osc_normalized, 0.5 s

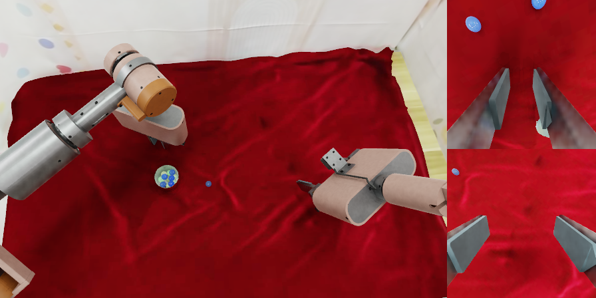R 433 -142 113, 40 30 -87, 61 -79 1, 67. L 546 176 42, 2 -2 -100, -40 -92 1, 23. Camera 258 61 695, 37 -4 -93, -4 -100 2

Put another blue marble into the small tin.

[0.000, 0.000, 0.000, 0.000, 0.000, 0.000, -0.74, 0.321, 0.153, -0.042, -0.004, -0.061, 0.018, 0.39]
